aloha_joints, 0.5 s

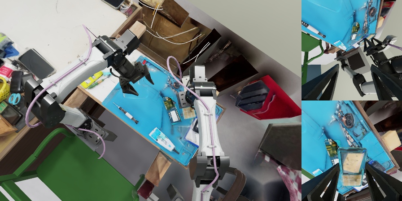R joints 39 142 134 -76 -3 -12, 383 18 91, 5 11 -99, 79 -62 -3, 55. L joints -3 87 74 -70 43 -70, 277 178 218, 6 -69 -72, 88 -31 36, 71. Camera 112 7 963, 19 15 -97, 64 -77 0
[-0.059, 1.520, 1.298, -1.216, 0.755, -1.213, 0.80, 0.688, 2.473, 2.335, -1.327, -0.056, -0.214, 0.62]

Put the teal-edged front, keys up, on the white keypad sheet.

[-0.015, 1.554, 1.252, -1.268, 0.731, -1.163, 0.81, 0.691, 2.591, 2.475, -1.450, -0.006, -0.318, 0.58]
